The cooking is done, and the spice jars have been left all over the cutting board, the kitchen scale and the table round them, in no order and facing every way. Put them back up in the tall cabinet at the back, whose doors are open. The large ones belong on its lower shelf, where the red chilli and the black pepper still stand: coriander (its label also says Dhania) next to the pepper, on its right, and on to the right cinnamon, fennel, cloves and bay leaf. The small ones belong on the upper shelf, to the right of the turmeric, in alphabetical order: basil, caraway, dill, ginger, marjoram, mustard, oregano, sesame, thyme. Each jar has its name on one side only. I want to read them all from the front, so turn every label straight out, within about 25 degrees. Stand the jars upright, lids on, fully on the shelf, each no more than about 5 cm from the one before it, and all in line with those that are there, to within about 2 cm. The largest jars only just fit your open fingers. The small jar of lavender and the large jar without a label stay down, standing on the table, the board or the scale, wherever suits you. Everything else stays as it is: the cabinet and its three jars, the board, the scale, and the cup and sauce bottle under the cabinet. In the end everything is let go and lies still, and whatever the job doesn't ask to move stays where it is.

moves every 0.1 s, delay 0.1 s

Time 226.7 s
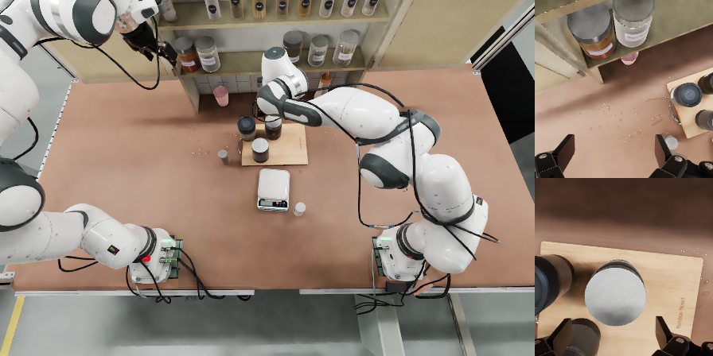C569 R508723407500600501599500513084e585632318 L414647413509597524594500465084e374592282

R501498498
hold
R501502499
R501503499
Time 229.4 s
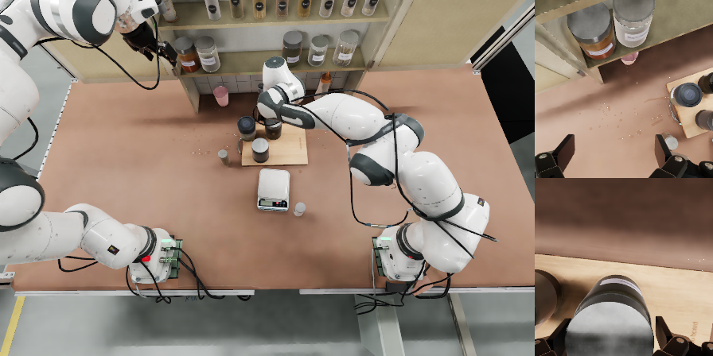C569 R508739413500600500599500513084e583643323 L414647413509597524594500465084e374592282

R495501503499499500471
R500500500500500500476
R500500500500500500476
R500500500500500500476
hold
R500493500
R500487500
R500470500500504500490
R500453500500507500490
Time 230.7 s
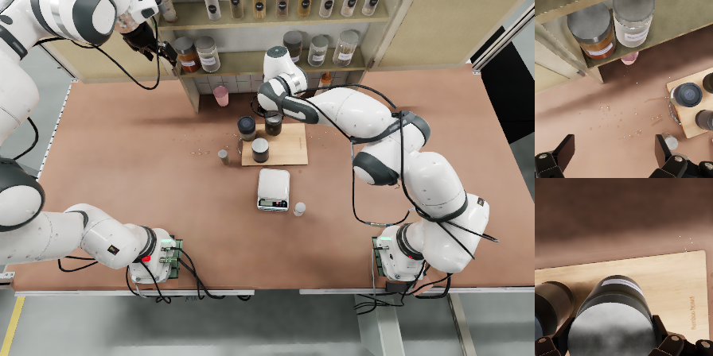C569 R508728413498600500598502482079e584639322 L414647413509597524594500465084e374592282

R500488499500572497490
R500490499501573497490
R500491500501573498490
R500493500501574498490
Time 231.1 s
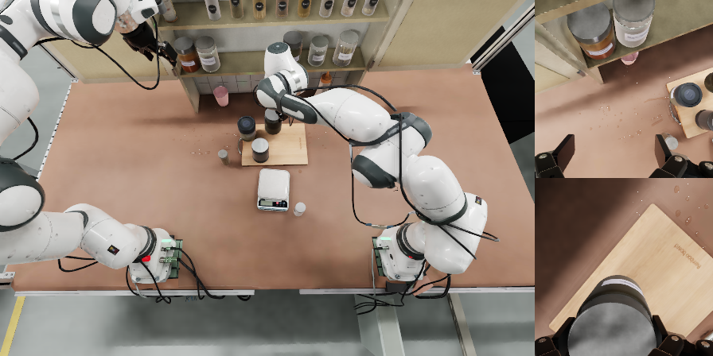C569 R509725413499600499559500420079e583638320 L414647413509597524594500465084e374592282

R501494500501574498490
R502495500500574498490
R503505500500561498490
R503514499501548498490
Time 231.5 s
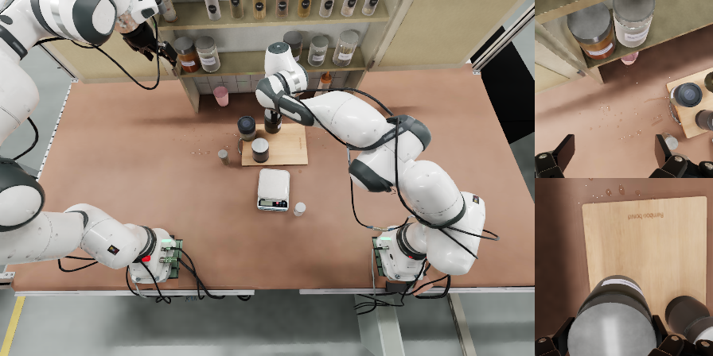C569 R509724413499600499487499401079e581638317 L414647413509597524594500465084e374592282

R503520499501529498490
R501521501502516498490
R499513502502507498490
R498504503503504499490
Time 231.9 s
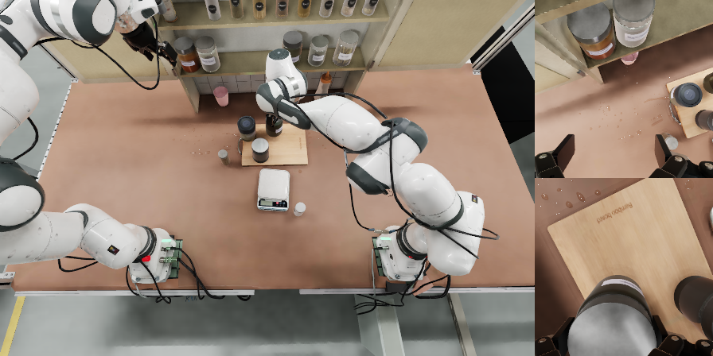C569 R510731411500600497458497409079e579639316 L414647413509597524594500465084e374592282

R497497504503503499490
R496493504503502500490
R496493503503502499490
R496493502503502499490
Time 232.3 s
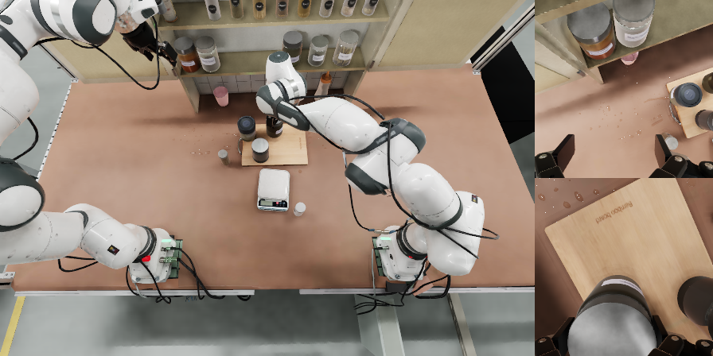C569 R511733412500600497457498410079e579640316 L414647413509597524594500465084e374592282

R496494501
R497496501
R498498501
hold
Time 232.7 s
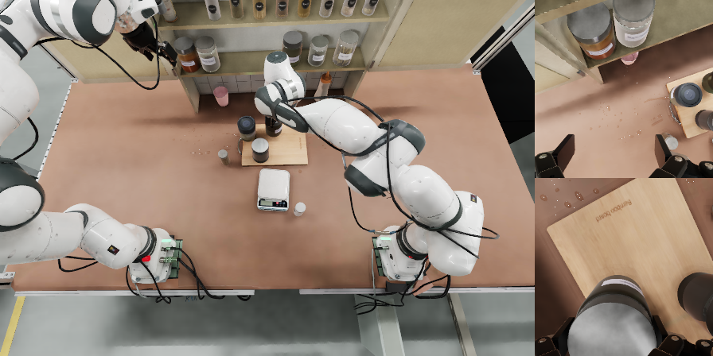C569 R509731412501600500456500410079e578640315 L414647413509597524594500465084e374592282

R501500502
R501500502
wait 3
R499506502
R498512504
R496517505
R494520505
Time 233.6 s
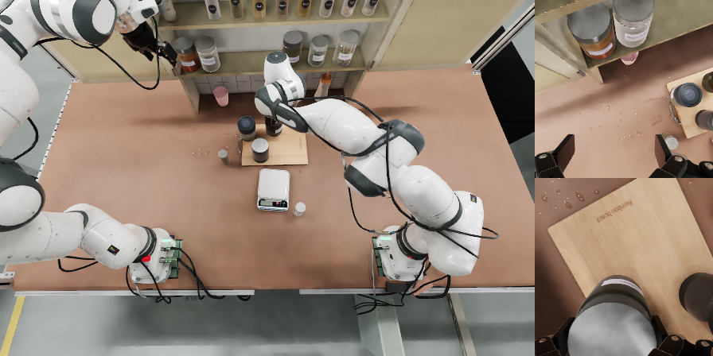C569 R510732412502600500455501411079e578641315 L414647413509597524594500465084e374592282

R492519504
R492517503
R493513502
R494510501
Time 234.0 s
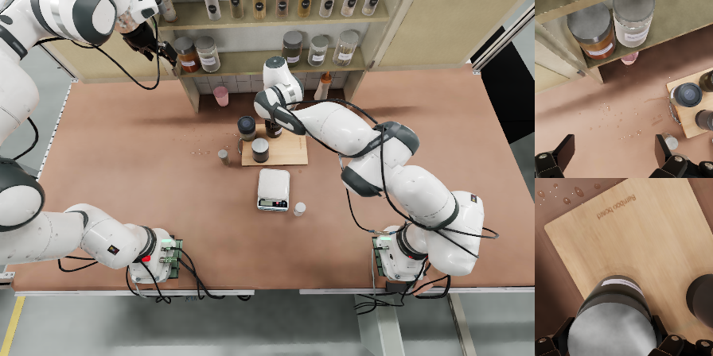C569 R510737413503600500456502410079e577644316 L414647413509597524594500465084e374592282

R494507500
R495506500
R495506500
R495506500
R495506500499500502514
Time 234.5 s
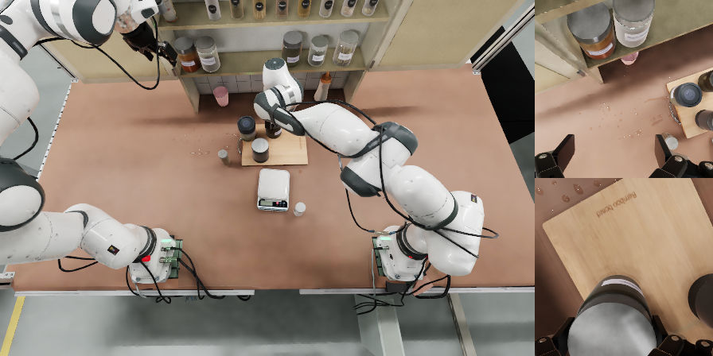C569 R509738413503600501456502410079e577645316 L414647413509597524594500465084e374592282

R495507500499500502506
R495506500499500502506
R496505500
R499501499e497504499
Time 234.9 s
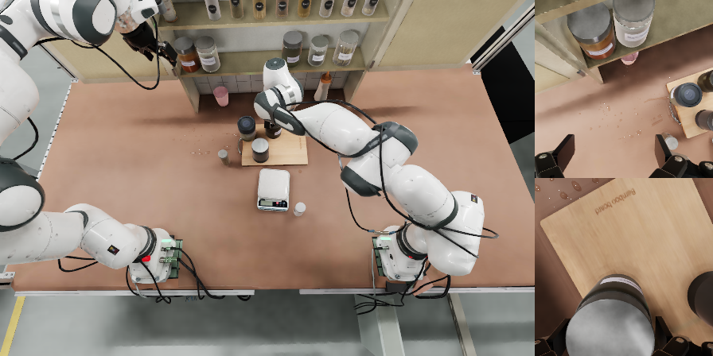C569 R509739413501600500455501410084e577645317 L414647413509597524594500465084e374592282

R501496499e497502497
R504489497 L507501500
R508483494 L513501499
R508476492499498497500 L532506496500499500500
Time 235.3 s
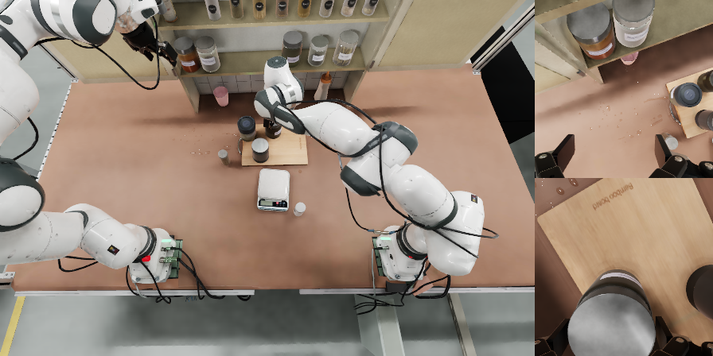C569 R508737414499600500454500411084e577645317 L414647413509597524594500465084e374592282

R509470491499498498500 L548511493500497500500
R513461492498490498500 L567521491500490500500
R518455493498483498500 L578529491500484500500
R537448495499464497500 L581537492501477501500
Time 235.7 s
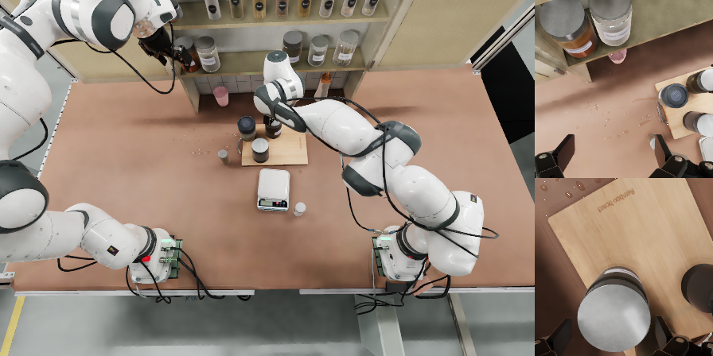C569 R507731414499600501455500411084e577643316 L425649410509597523595499468084e376593282

R555445498499448497500 L578543493502473503500
R575446499499437496500 L574546495503470503500
R586450496498434496500 L572547496504469503500
R569466489497451496500 L548531502504478502500
